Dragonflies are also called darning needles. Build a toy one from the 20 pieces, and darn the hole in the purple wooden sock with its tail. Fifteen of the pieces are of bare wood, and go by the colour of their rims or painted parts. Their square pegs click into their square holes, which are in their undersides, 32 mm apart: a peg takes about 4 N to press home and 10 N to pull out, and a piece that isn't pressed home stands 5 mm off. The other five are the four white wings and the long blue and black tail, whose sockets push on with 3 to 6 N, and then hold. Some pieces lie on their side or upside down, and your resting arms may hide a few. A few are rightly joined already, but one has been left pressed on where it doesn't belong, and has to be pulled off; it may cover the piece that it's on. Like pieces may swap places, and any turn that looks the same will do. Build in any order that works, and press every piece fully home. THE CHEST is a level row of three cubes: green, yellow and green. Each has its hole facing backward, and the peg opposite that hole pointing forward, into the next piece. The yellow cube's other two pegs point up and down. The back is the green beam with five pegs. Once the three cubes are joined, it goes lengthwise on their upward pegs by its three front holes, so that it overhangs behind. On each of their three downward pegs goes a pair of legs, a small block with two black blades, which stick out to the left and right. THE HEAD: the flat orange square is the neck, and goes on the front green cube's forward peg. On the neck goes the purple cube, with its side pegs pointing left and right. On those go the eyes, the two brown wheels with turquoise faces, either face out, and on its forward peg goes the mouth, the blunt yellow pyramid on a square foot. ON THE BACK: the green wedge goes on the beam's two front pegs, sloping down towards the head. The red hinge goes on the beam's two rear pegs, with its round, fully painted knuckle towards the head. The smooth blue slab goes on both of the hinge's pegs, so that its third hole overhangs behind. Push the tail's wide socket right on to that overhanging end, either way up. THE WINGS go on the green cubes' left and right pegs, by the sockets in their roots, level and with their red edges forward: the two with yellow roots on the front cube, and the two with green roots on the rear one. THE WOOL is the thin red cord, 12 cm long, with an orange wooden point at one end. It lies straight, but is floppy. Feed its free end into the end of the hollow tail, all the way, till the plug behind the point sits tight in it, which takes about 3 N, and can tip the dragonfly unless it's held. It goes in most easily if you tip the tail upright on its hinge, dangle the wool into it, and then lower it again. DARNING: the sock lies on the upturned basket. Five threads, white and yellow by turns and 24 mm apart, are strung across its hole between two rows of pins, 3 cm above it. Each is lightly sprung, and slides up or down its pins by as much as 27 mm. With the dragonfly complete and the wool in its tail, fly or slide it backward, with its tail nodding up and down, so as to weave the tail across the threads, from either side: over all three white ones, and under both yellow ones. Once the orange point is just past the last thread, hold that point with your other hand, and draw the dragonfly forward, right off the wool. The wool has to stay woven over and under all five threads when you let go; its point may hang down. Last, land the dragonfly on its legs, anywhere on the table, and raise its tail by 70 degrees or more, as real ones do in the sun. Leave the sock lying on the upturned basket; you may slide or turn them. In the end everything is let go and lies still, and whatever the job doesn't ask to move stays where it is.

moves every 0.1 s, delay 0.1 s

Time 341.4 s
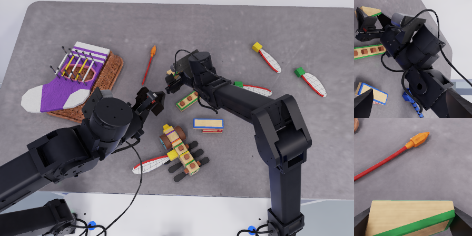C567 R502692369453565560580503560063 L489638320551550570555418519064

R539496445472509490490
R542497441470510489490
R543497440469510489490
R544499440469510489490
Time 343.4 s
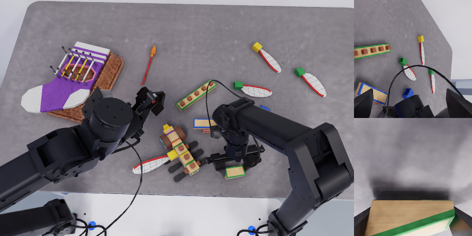C567 R544704290508590458597502523063 L489638320551550570555418519064

R502499496
R502499496
R502499496
R502499496
R502499496
R502499497
R502499497
R501499498
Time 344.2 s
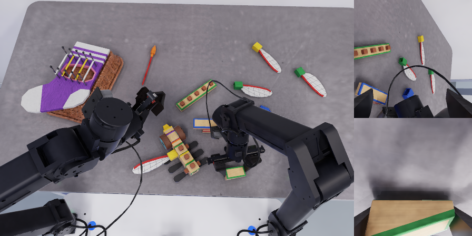C567 R544704289509590457597502523063 L489638320551550570555418519064

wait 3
R500501499
R500501500
hold
hold
R500505500
R500506500
R500505501
R500504501
R500504500
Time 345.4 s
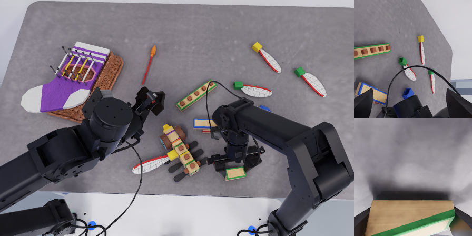C567 R544704289509589456598501522063 L489638320551550570555418519064

R500503500
R500502500
R500502501
R500500500
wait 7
R500500500500500500515
R500500500500500500515
R500500501500500500511
hold
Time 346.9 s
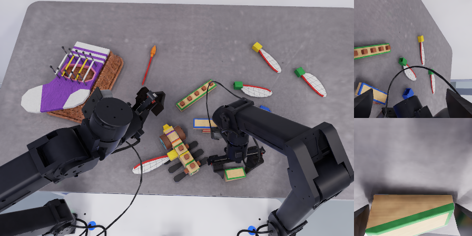C567 R544704289508589456598502522076 L489638320551550570555418519064

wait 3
R500495504
R499489507
R499482508
R500479507
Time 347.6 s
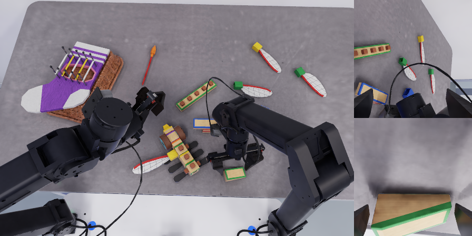C567 R543700292508590457598502522076 L489638320551550570555418519064

R501480506
R501482505
R501488501499496499500
R501493497500491499500
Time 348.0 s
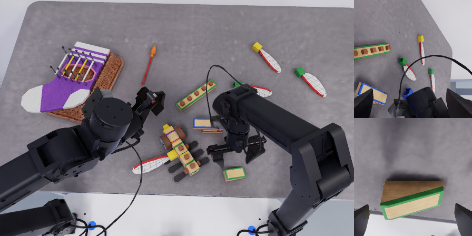C567 R543695294509590457597502523076 L489638320551550570555418519064

R500493495501484500481
R499491496501479500481
R499489495501473500489
R500488495501469500500
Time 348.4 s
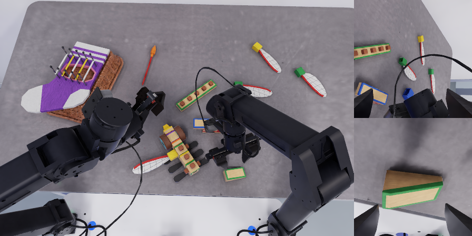C567 R542692293519590462588501547058 L489638320551550570555418519064

R500489495501467500500
R500490496501467500500
R500493496500467499500
R500495496500467498500
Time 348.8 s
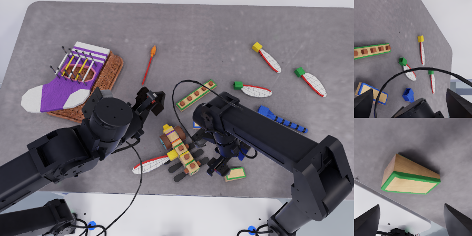C567 R542689291535591477557500582057 L489638320551550570555418519064

R500499495499467498500
R499501496499467498500
R498504497500467498500
R497505498500468497500
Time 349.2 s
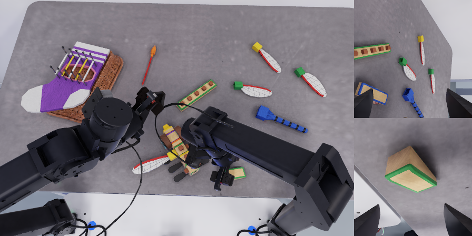C567 R542690289544589490523499597057 L489638320551550570555418519064

R497505499500471497500
R497505499499475498500
R498504499499480498500
R498503499500484498500
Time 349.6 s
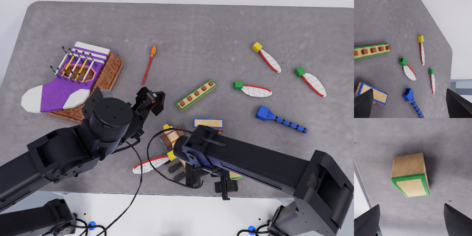C567 R541692288548588505490500599057 L489638320551550570555418519064

R498502500500490499500
R498501500500493500500
R499500499500496500500
hold
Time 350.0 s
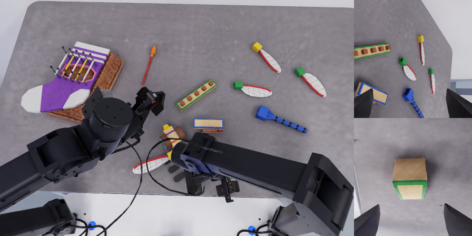C567 R541692288549587510479500598057 L489638320551550570555418519064

hold
hold
hold
R502503500
R505507500
